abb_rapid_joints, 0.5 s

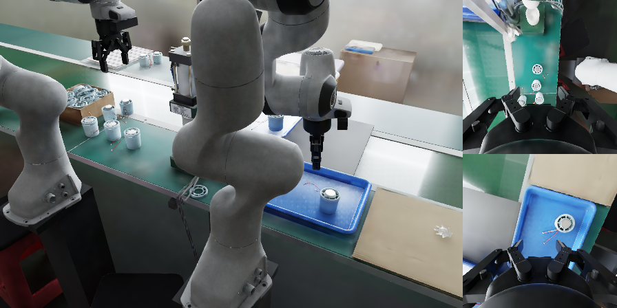R joints 7 -10 -18 -163 -20 159 36, 387 -370 116, 12 -8 -99, -95 -29 -9, 74. L joints 0 -41 -1 -154 -1 111 45, 320 305 295, -4 0 -100, -100 1 4, 85. Camera -515 -587 744, 72 40 -57, 48 -88 -1
T_ROB_R: MoveAbsJ [7.3,-10.4,-17.8,-162.8,-19.6,159.3,35.8], vmax, fine, tool0;
T_ROB_R: g_MoveTo 74.5;
T_ROB_L: MoveAbsJ [-0.1,-40.9,-0.6,-154.3,-0.7,111.4,45.1], vmax, fine, tool0;
T_ROB_L: g_MoveTo 84.9;

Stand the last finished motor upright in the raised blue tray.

T_ROB_R: MoveAbsJ [9.1,-11.5,-35.6,-162.1,1.5,149.2,18.1], vmax, fine, tool0;
T_ROB_R: g_MoveTo 74.1;
